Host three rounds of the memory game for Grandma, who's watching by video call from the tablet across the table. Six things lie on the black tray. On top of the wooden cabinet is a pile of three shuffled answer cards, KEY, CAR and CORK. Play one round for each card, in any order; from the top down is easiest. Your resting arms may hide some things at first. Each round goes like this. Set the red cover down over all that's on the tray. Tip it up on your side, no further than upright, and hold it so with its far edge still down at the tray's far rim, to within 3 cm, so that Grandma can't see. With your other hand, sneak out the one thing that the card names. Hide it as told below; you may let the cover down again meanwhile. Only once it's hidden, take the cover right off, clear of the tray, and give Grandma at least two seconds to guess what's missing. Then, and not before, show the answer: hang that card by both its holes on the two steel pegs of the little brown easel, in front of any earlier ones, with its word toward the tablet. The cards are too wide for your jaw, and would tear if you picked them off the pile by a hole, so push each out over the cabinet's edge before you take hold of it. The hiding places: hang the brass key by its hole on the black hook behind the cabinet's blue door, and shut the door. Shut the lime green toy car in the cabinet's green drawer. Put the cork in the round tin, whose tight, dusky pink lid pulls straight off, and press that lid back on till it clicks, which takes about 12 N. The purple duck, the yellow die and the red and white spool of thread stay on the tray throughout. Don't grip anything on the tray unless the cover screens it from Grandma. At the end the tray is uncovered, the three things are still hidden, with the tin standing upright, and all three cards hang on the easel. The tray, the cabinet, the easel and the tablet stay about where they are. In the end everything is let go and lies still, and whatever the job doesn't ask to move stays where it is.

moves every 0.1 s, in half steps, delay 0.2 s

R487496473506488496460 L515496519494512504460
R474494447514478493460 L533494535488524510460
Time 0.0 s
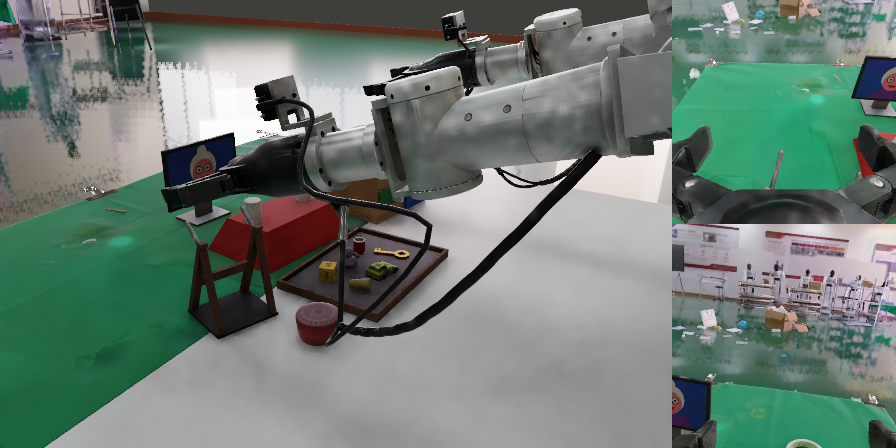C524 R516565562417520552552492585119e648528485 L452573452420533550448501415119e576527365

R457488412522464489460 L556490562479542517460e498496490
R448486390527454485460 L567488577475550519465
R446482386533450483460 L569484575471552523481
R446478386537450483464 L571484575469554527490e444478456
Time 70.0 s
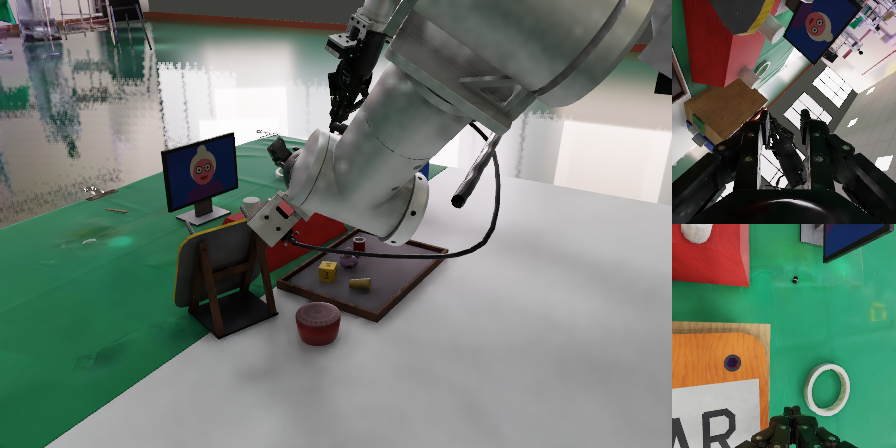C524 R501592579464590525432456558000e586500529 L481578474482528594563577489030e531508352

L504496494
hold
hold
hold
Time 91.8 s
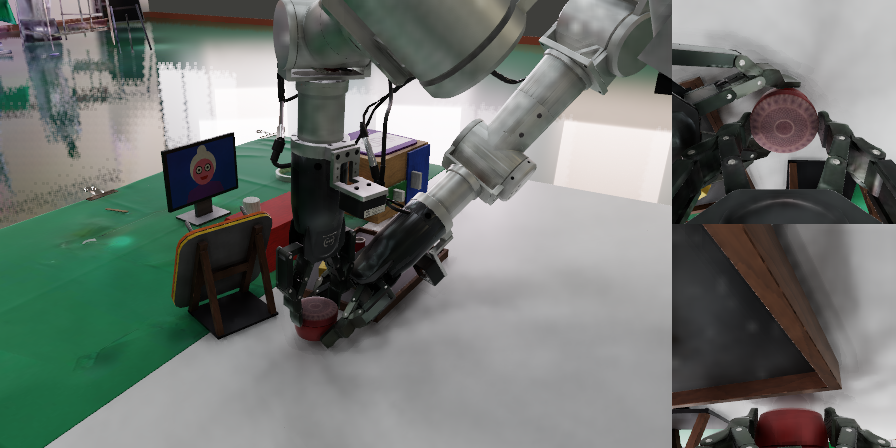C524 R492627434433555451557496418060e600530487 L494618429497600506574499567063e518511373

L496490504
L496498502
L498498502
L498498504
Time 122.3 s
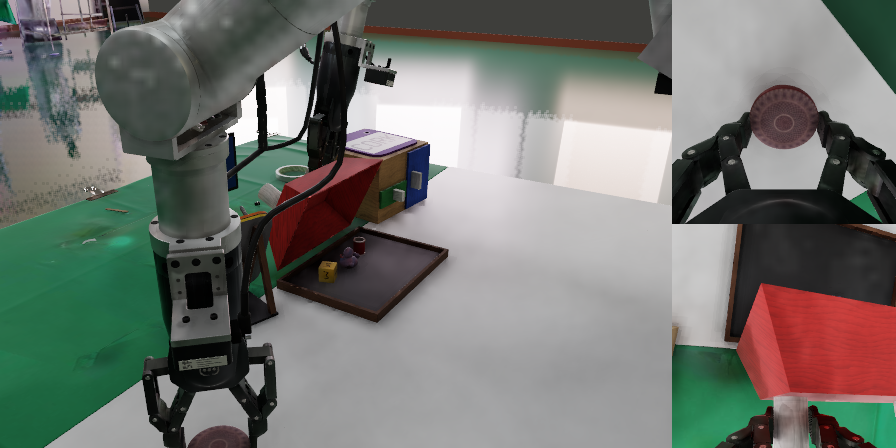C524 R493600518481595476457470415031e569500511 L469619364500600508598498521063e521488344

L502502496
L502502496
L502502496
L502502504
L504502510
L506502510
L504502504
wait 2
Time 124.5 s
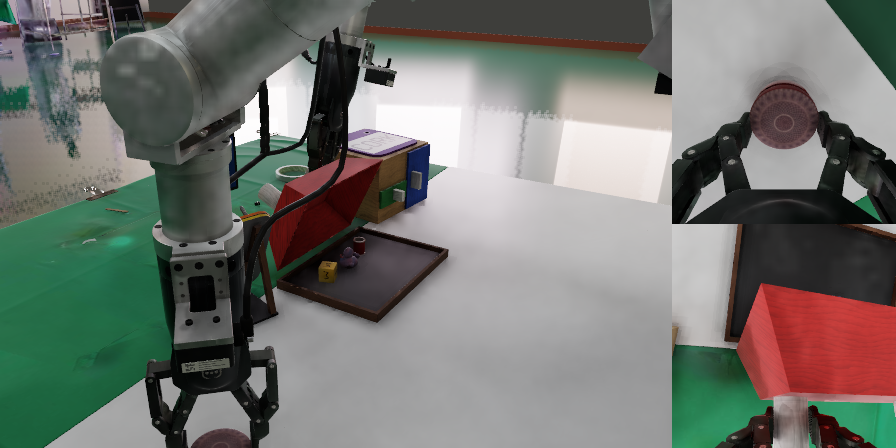C524 R493600518481595476457470415031e569500511 L470621365500600507598498521063e521489345

L500512502
L502508502
L500504502
L500504502
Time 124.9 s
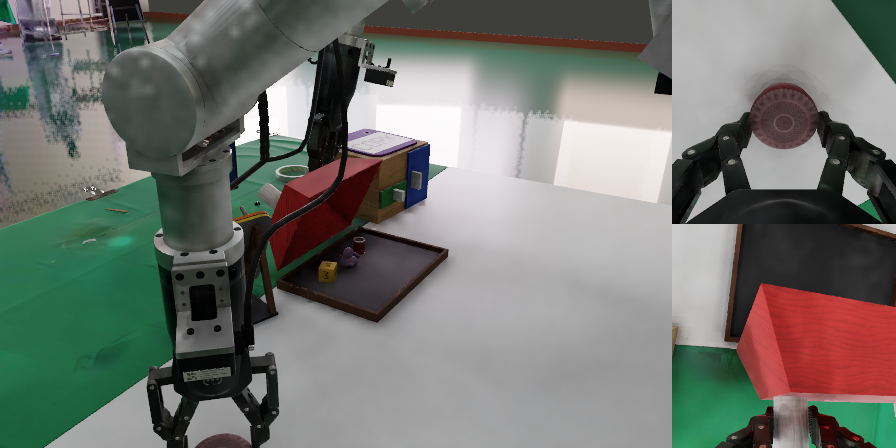C524 R493600518481595476457470415031e569500511 L470623365501600507598498521063e521490346

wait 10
L502504500
L502504500
L502504500
L502504500
L502510500
L502512500
L502508500
L502502500
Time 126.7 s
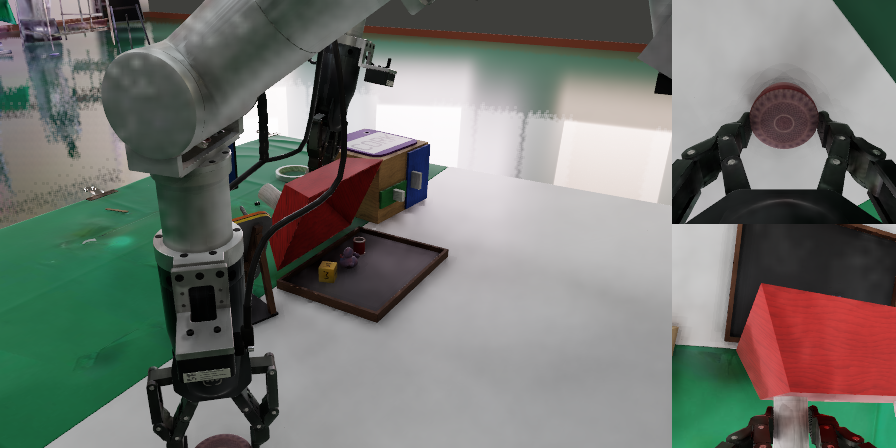C524 R493600518481595476457470415031e569500511 L470623365501600508598498521063e521490346

hold
hold
hold
L502506500
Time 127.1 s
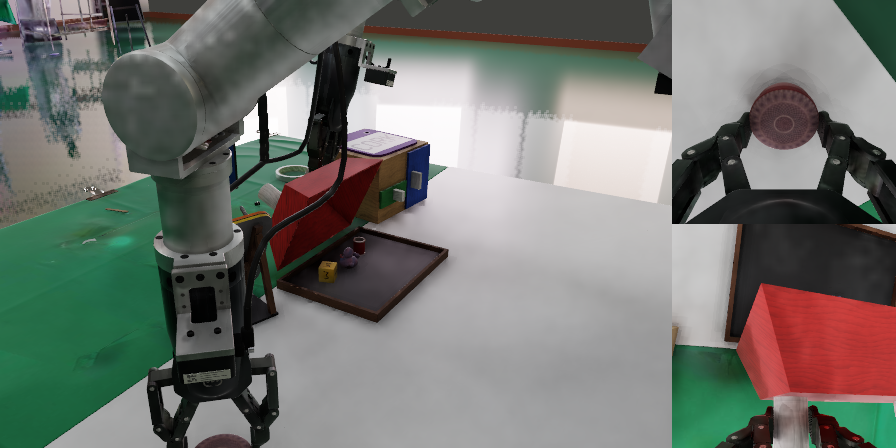C524 R493600518481595476457470415031e569500511 L470623365500600508598498521063e521490346

L502508500
L502508500
L500500500
hold
L500500500
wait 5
L500478500
L500456502
L502458512
L503468526
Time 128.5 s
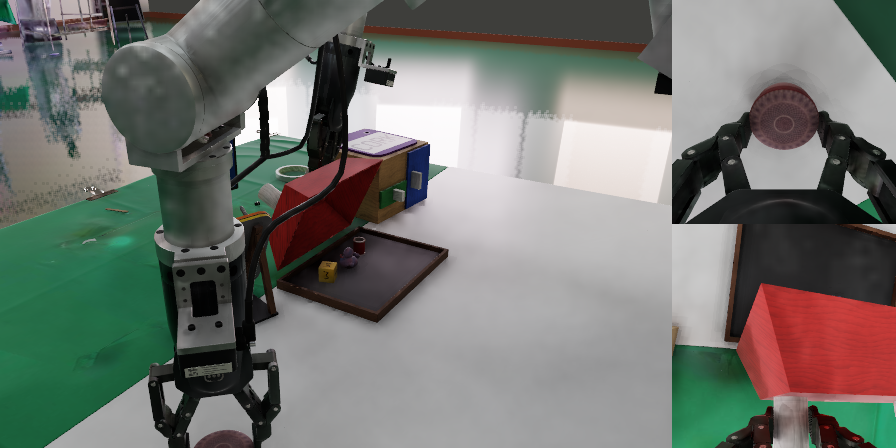C524 R493600518481595476457470415031e569500511 L470619365501600507598497521063e521488345

L514482555504502500490
L521492573
L531498593
L536500607
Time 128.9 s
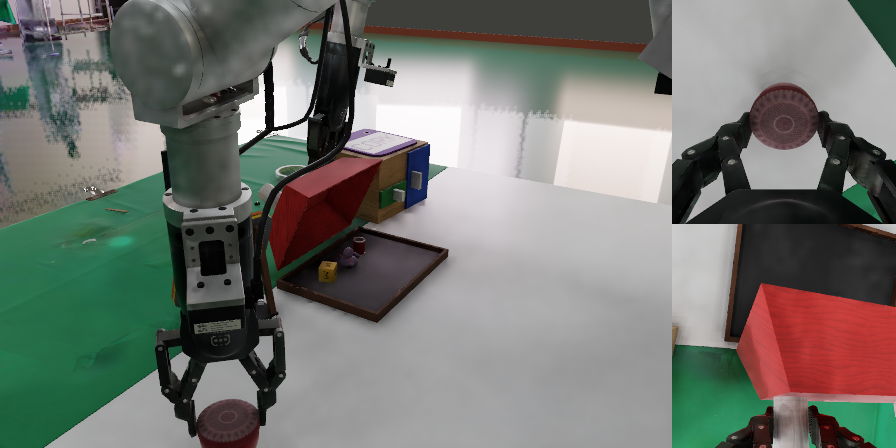C524 R493600518481595476457470415031e569500511 L472615373500600508598498522063e521486344

L536498611
L536498611
L534498609
L536498609
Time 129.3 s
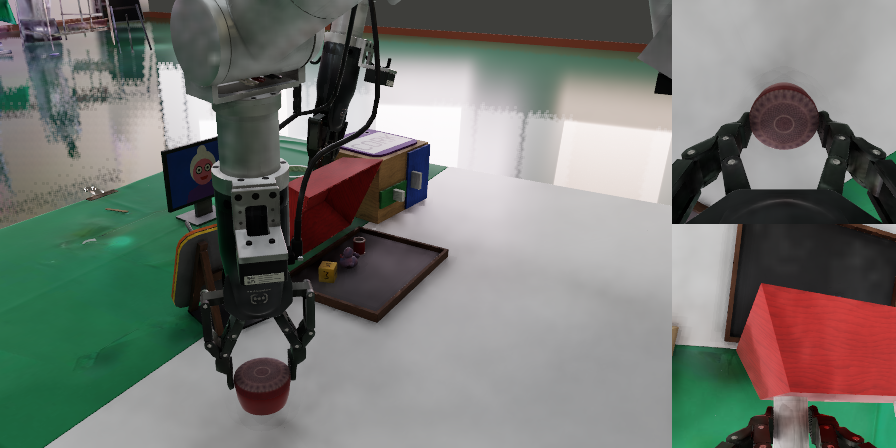C524 R493600518481595476457470415031e569500511 L479615393500600508598498522063e519491349

L534498607
L534498607
L534498603
L532498599500502500490
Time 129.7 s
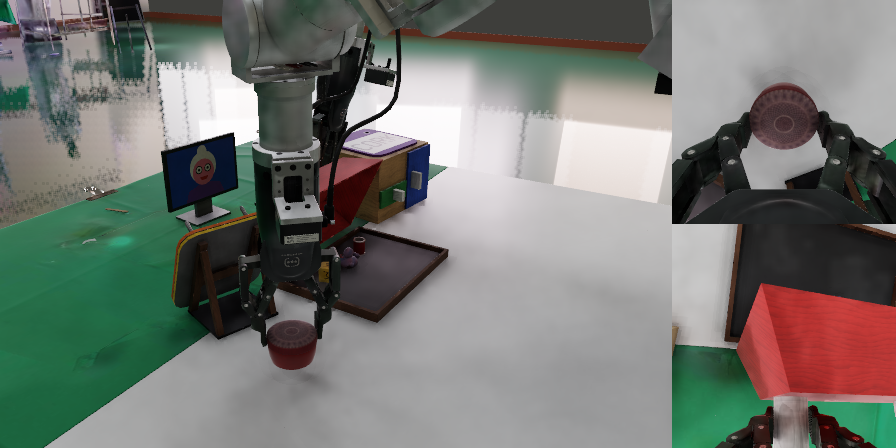C524 R493600518481595476457470415031e569500511 L486615414501600508598498522063e516498359

L525502579e496536560
L518504561
L509520530
L505534516
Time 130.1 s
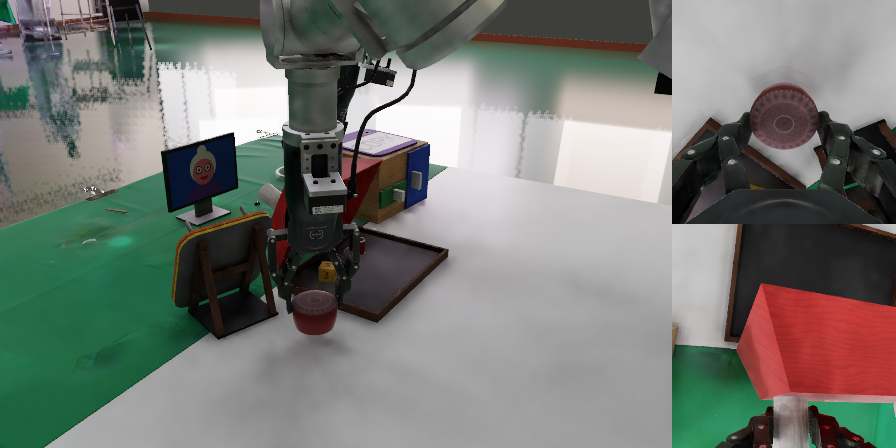C524 R493600518481595476457470415031e569500511 L492616429501600508598498521063e515505370

L502536504
L502530502
L500516500
L500506500
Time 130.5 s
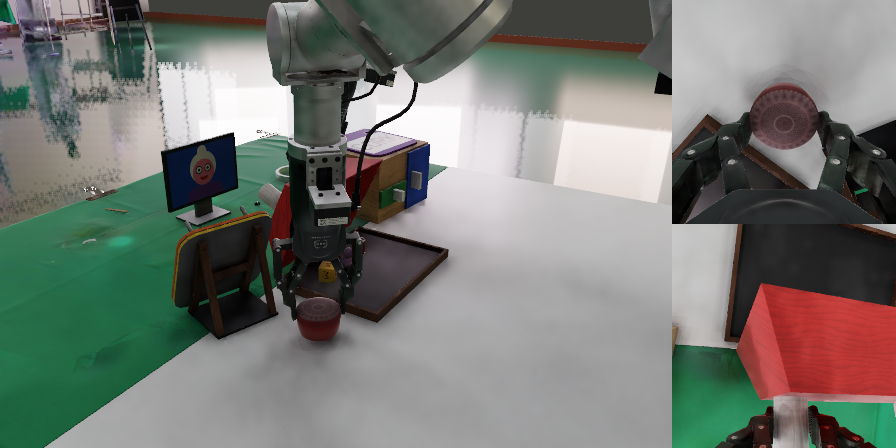C524 R493600518481595476457470415031e569500511 L492622432501600508598498521063e516508373

hold
hold
hold
L500500502500500500518
L500500502500500500518
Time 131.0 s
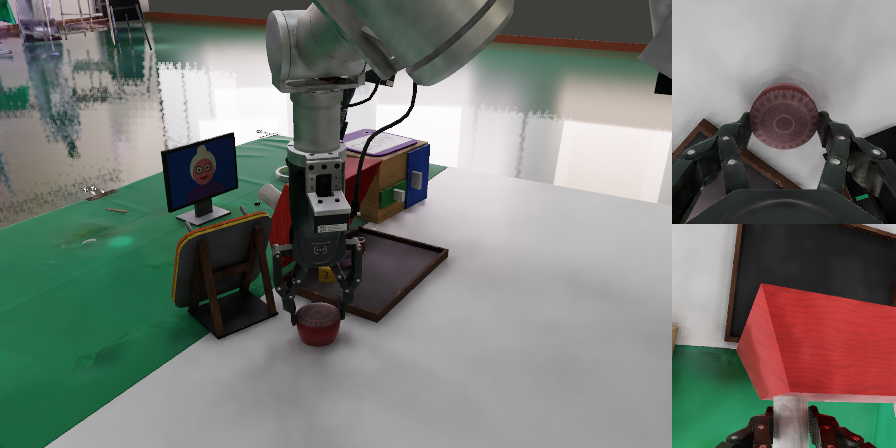C524 R493600518481595476457470415031e569500511 L492623431501600508598498521063e516508373

L500470502500500500466
L500440502500502502460
R496500506506502508490 L506432508512510512463
R492498510511502516490 L516440513523518519482
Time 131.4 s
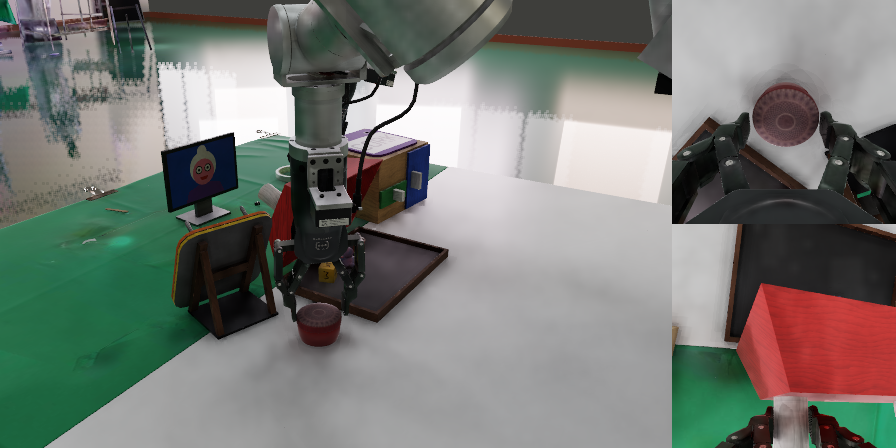C524 R493600518481595476457470415031e570501511 L493617431500600507598498520048e516507371

R500500500500500500490 L500500500500500500493
R500500500500500500490 L500500500500500500500
R488488508504502506490 L494486512508504506500
L508492494
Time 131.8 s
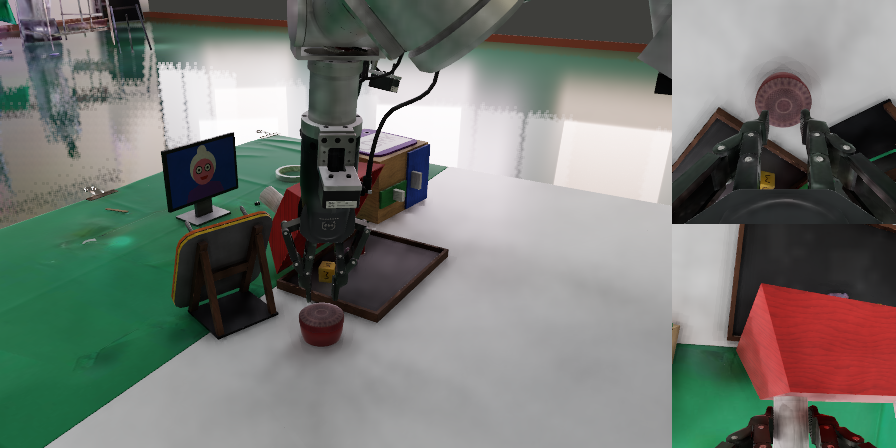C524 R491599519476595479457470415031e574506511 L492612434494599514599504515030e516504365

R504502502
R498498504
R500498504
R498498508506500508490 L506480504508504504500
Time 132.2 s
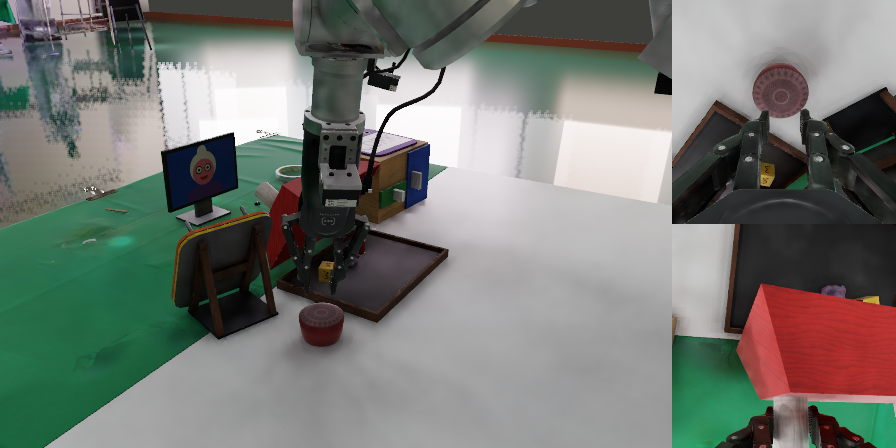C524 R492600519475595480458471414031e577509510 L493611433493599516599504514030e517502361

R496498512509502514490 L514462511518508511500
R495500516517504523490 L520442513529516519500
R489494522523506531490 L525428517535520523500
R489492524525506535490e600558494 L525422517537524525500
R489492526525506535490e598548492 L523418521539528527500
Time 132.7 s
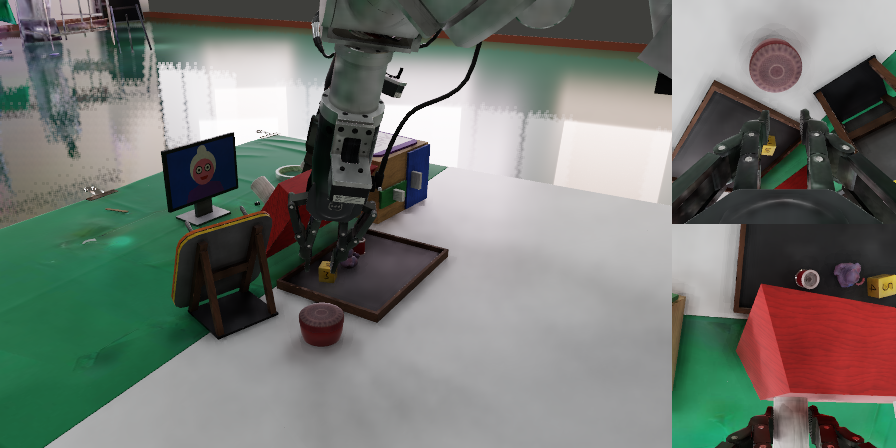C524 R489598524459591493459475412031e588517509 L493600437482592536598517506030e522494349

R491500520523502531490 L516430511531530527500
R494508508519502527490 L516444505525528523500
R500518504517504523490 L508446508525526521500
R502522500515502523490 L506450508523528521500
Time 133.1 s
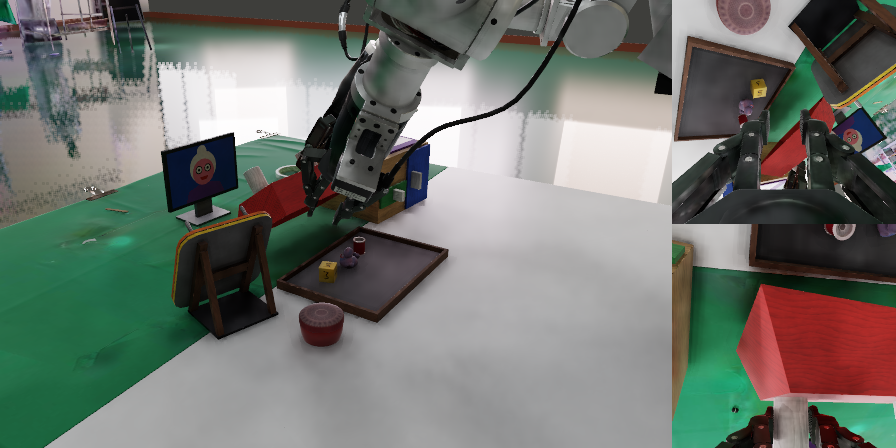C524 R486596530439579510460481410031e605527505 L493582444474574563592538493030e530481335

R500526494515502523490 L502452506521528521500
R502528496515502523490 L500454506519528521500
R502532494513502521490e528516445 L496456504519528521500
R504532500513502521490 L496456508519528519500
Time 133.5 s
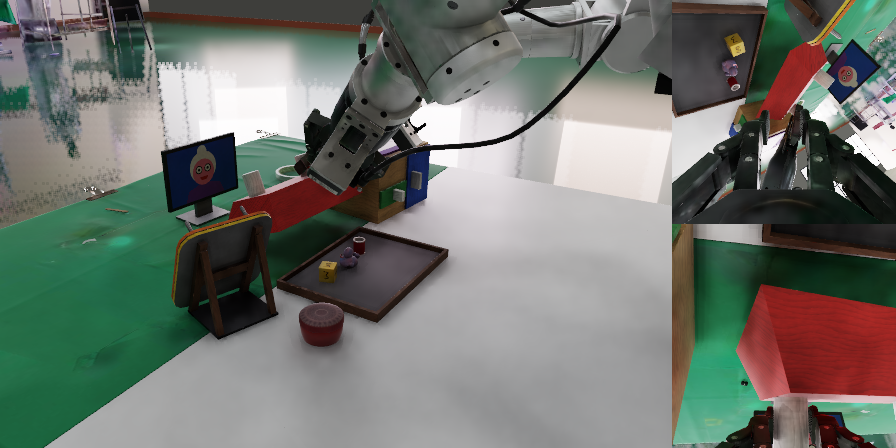C524 R485599532426564521462487408031e614531496 L495570449480557580581555481030e540479329

R502528496511500516490 L494464506515524515500
R506526496510502512490 L494468508514522513500
R504522500508504512490 L494468508514522513500
R502522500505504514490 L492468510516522513500
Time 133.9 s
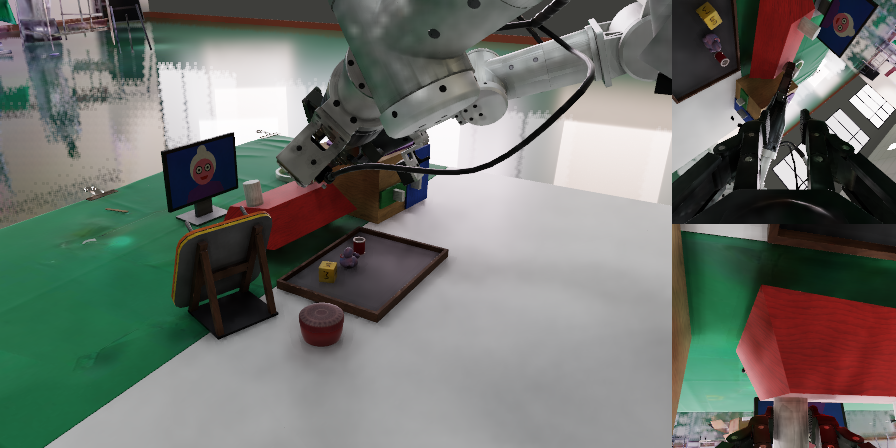C524 R485603532419552527464493407031e615533484 L496562452492545589570566473030e546486329

R504524500507502514490 L492466512516522513500
R502522498510502512490 L492462512515524515500
R500526498506502508490 L495450516523534519500
R498532496502500506490 L497440520527544521500
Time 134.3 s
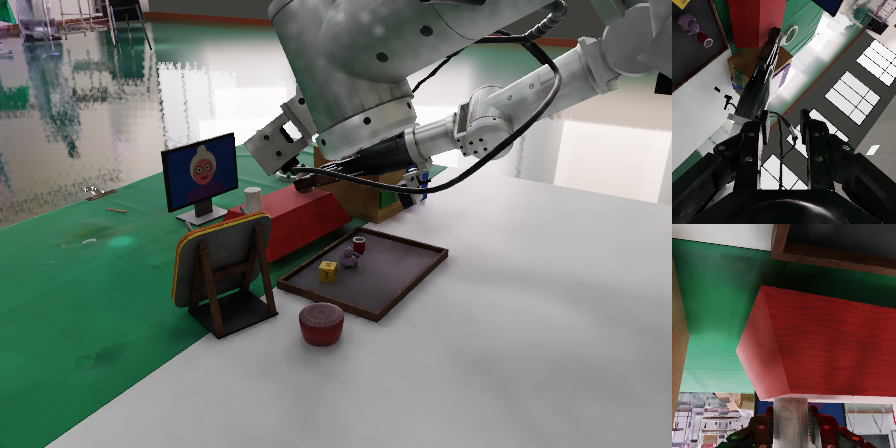C524 R485607532414541531464497407031e609532475 L496554455505535594558575469030e542493334

R498522498 L495450516523540517500
R500510502 L496462510520532513500
R502504502500500500528 L498482506510516506500
R502504502500502500528 L492492506
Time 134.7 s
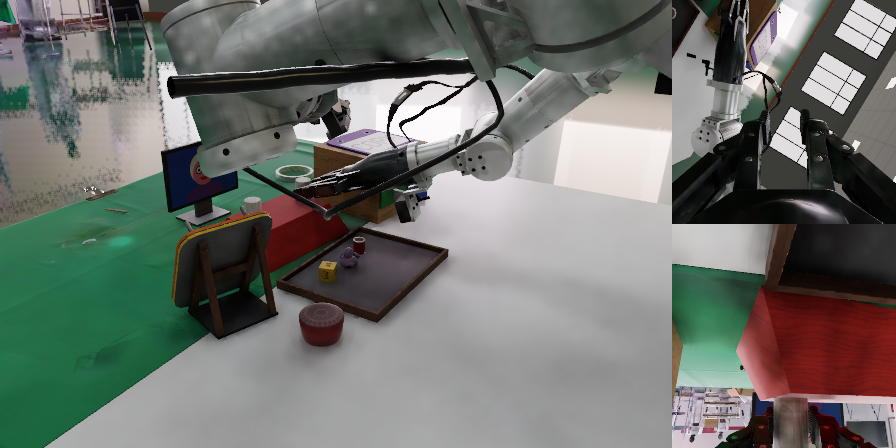C524 R484610531413538531465496406031e603531476 L499544458529521593539587468030e533501344

R502504502500502498525
R500500498498500500509
hold
R504504500
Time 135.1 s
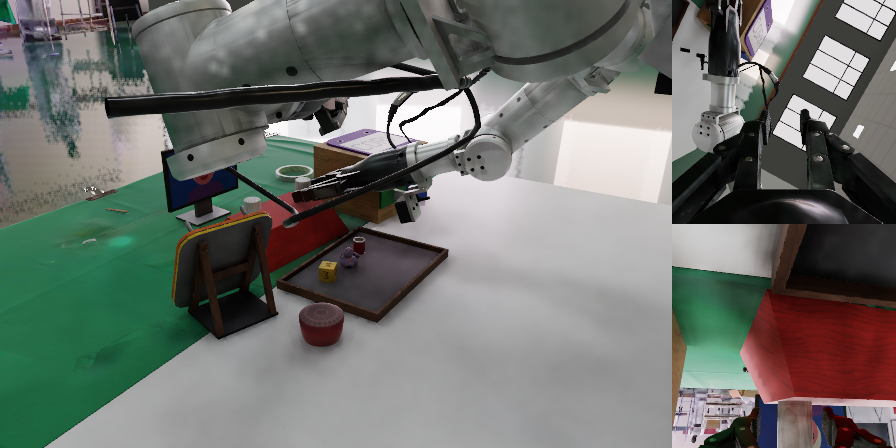C524 R484610531413538532464496407057e602531476 L498543458531520593538587469030e530503347

R502504500
hold
R508488498
R516476493
